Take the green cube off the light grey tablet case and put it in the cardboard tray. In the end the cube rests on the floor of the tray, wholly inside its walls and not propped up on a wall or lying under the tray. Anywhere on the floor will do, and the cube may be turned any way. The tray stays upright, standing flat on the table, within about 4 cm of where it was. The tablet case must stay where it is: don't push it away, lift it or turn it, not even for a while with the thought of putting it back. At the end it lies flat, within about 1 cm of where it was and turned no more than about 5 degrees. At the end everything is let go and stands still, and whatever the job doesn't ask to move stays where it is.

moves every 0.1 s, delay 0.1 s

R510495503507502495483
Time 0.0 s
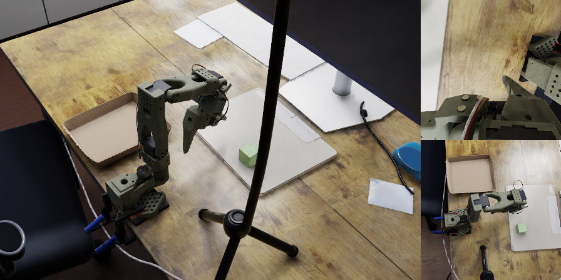C544 R491689438468588466445453431114

R519489505513505488483
R535487505516509485471
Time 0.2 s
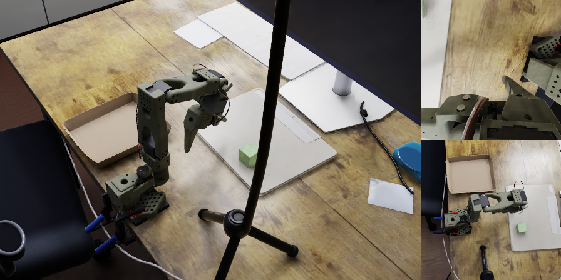C544 R493688439471591470442459430104

R546487504514511485480
R548491498512511485470
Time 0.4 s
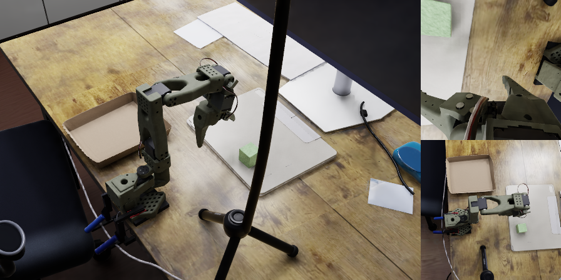C544 R501685441480597484434475429087

R545497493509510485480
R535501492506508488488
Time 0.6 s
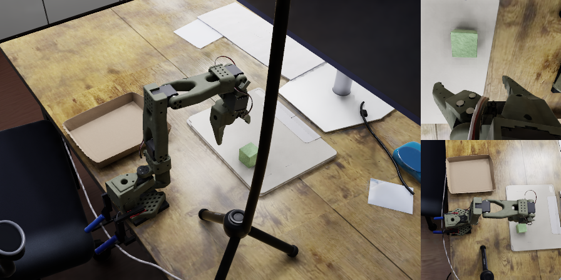C544 R509684441488599492429486431074

R525502492504506491500
R513501495502503496500
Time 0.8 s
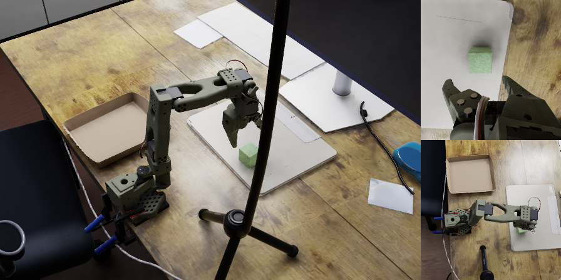C544 R518684439498600499424498435063

R504500499
hold
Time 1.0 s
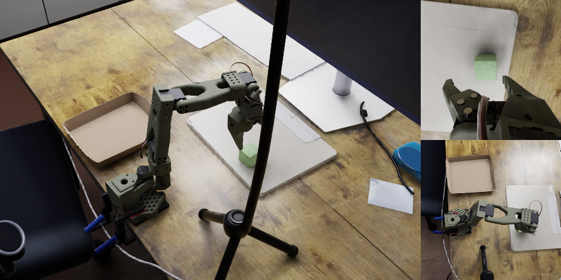C544 R520684438501600500423500436063

hold
hold
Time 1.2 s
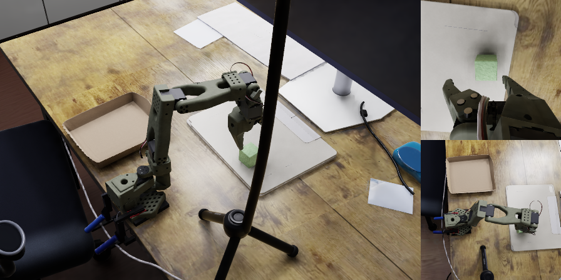C544 R520684439501600500423500436063

R500507499
R500515498
R498520497
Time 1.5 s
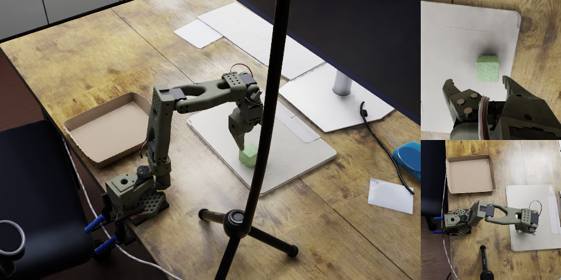C544 R521686439502600500423502436063

R499520498
R499516498
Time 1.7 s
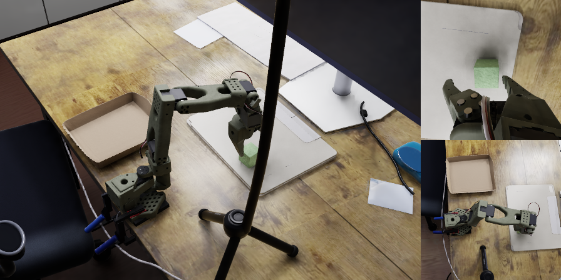C544 R521690438502600500423502436063

R499512499
R500507500500500500471
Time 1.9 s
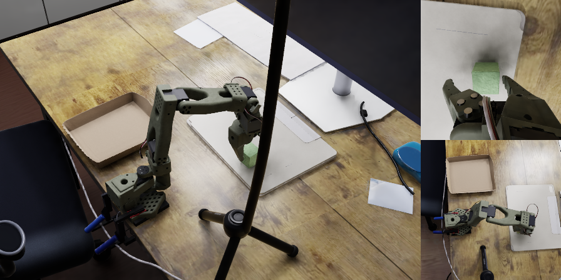C544 R521693438502600500423501436063

R501503500500500501471
R501501501500500501460
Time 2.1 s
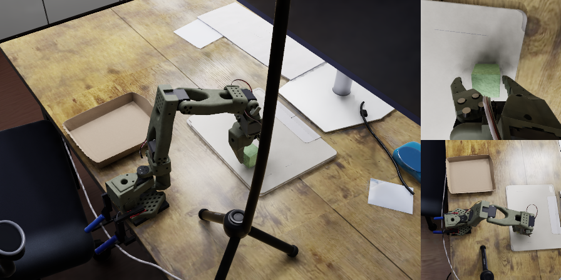C544 R521694438501600500423501436045

R501500501500500500462
R501500501500500500468
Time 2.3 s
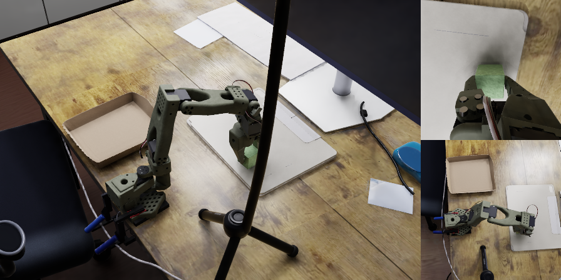C544 R521694438501600500423501436033

R501500501500500500468
R500491501500500500468
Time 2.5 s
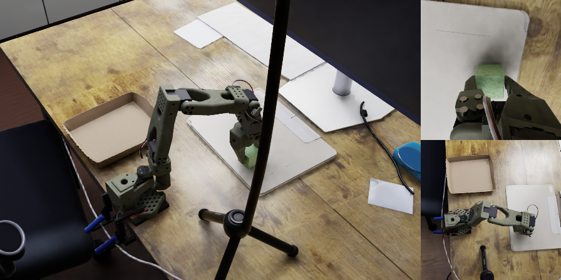C544 R522694439502600500423501436033

R500481501
R500473500
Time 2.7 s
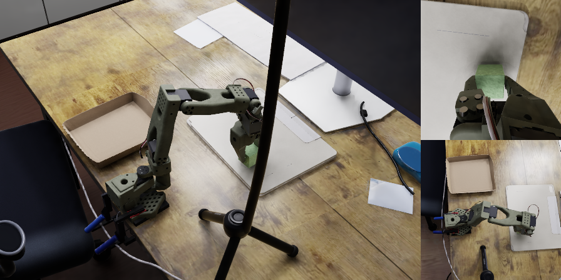C544 R521693439500600500423500436033

R501469500
R501481501
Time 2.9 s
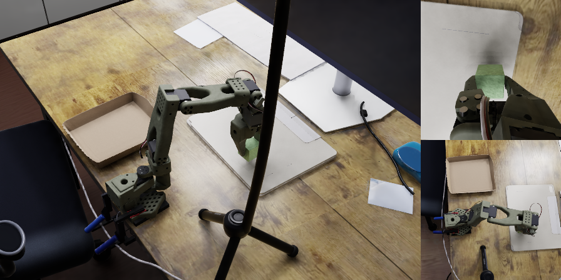C544 R521689438499600499423499436033

R501493501
R499498500
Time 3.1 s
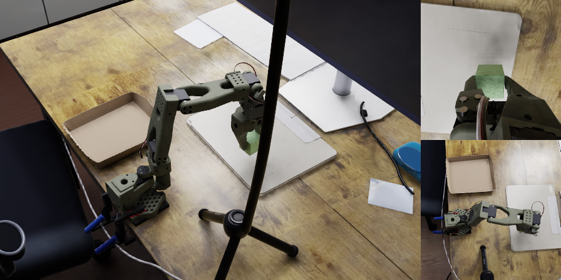C544 R522684439500600500423500436033

R499498500
R499498500
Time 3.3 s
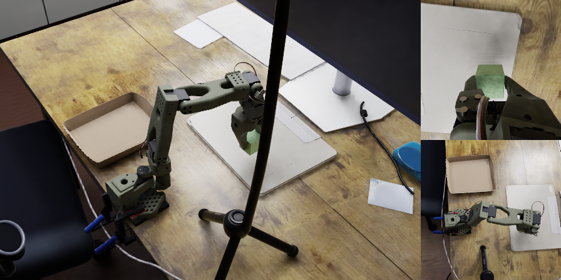C544 R522684439501600500423500436033

R499498500
hold
hold
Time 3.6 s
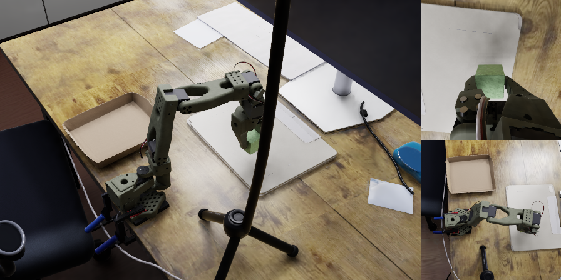C544 R522684439501600500423501436033

hold
hold
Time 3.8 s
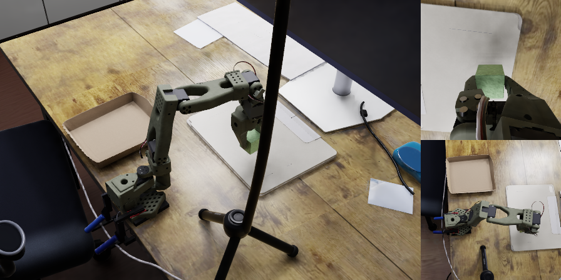C544 R522684439501600500423501436033

R493500512500493500490
R487500524500486500490
R478500534500479500490
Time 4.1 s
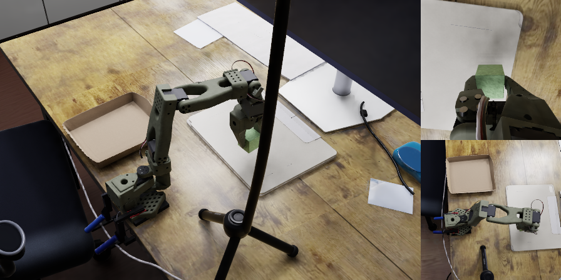C544 R520684441501600500427501432033

R471500538500475500490
R463500539500472500490
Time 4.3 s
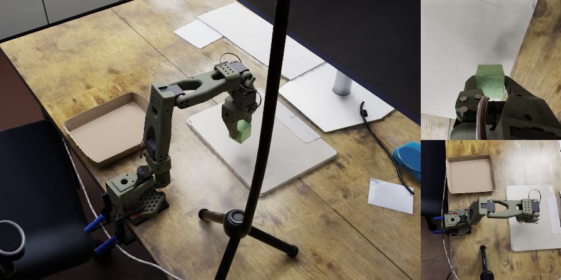C544 R516684446500600500435500424033

R459500537500471500490
R455500532501470499490
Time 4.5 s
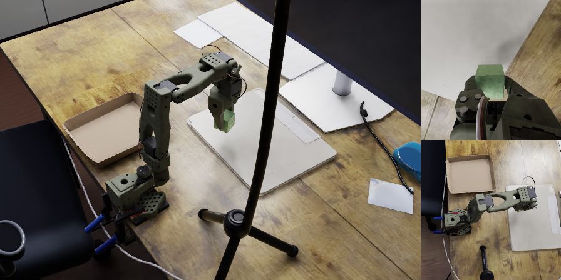C544 R506684456500600499456499410033

R452500527501471499490
R450499522501471499490
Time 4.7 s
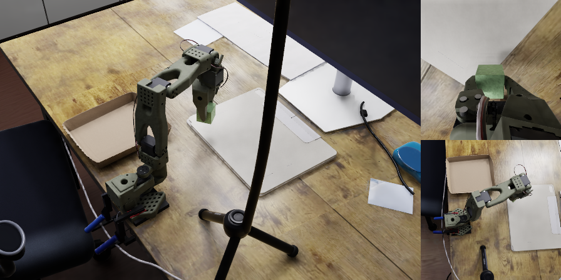C544 R496684462500600498477498403033

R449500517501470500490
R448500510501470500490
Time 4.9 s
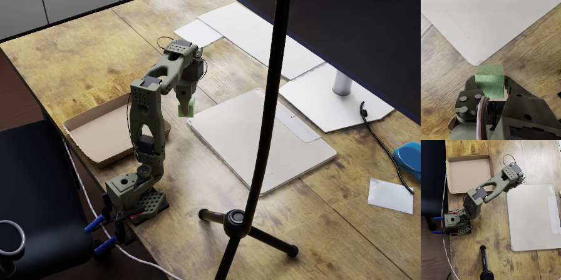C544 R485683466500600499499499400030

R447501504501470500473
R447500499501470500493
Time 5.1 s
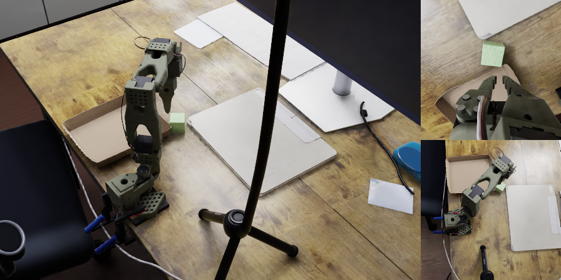C544 R474683467500600499520499402003

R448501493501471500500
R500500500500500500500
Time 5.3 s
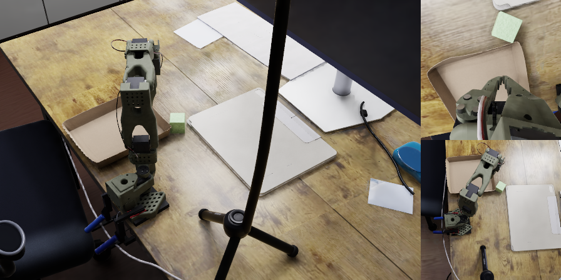C544 R463683466501600499541499409000

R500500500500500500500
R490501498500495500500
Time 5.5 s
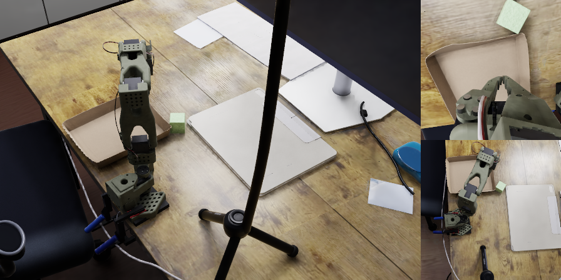C544 R461683466501600499543499410000

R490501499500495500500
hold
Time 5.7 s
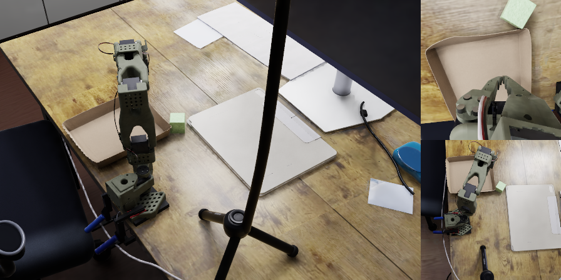C544 R459683465501600499548499412000

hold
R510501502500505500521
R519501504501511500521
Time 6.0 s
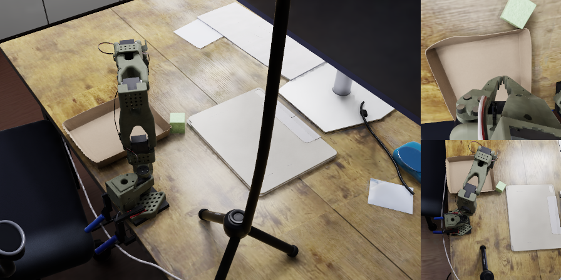C544 R460683466501600499546499411002

R530502504501518500536
R536503503501522500524
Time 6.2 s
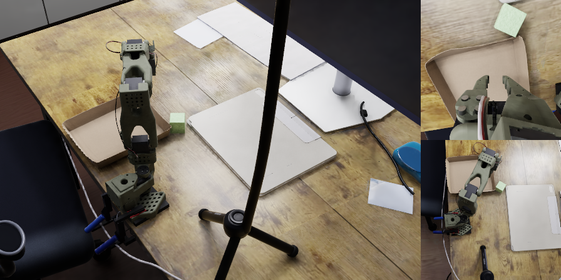C544 R465683466501600499538499407022

R537504501501522500535
R535507498500521500524
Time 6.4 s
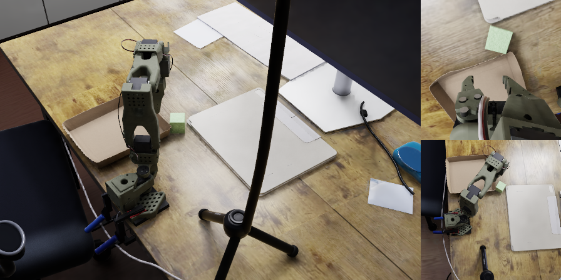C544 R472684467501600500523500403043

R527508497500516500514
R519509497499512500500
